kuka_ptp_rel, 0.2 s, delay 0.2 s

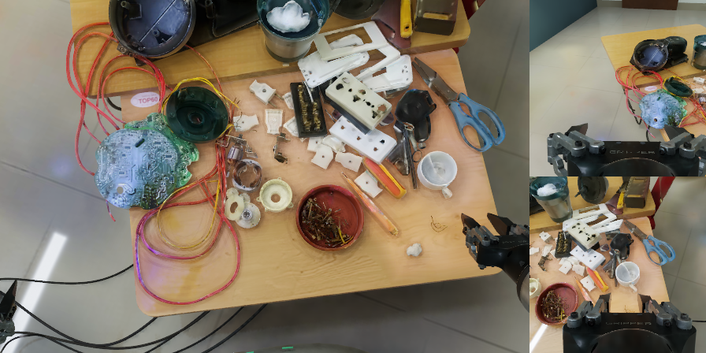R joints -113 52 50 139 67 -41 29, 297 -309 183, 61 5 -79, -8 -99 -12, 36. L joints 108 -78 -74 -135 -15 34 41, 300 347 249, 79 -18 -59, -25 -97 -4, 104. Camera 132 8 1073, 28 -4 -96, -14 -99 0

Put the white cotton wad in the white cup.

R: PTP_REL {A1 9.00, A2 -0.12, A3 -7.32, A4 -2.38, A5 11.88, A6 2.20, A7 14.74}
R: GRIP(35.5)
